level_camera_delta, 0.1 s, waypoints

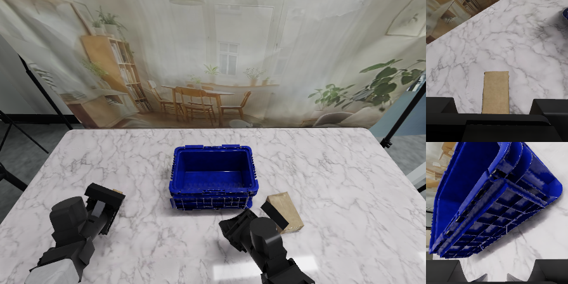R 35 615 209, -35 52 78, 62 75 -23, 26. L -350 618 251, -11 59 80, 88 42 -19, 27. Camera 715, 0 74 68, 100 0 0

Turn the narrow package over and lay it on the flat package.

R526505485500490496499 L507491516509517512492
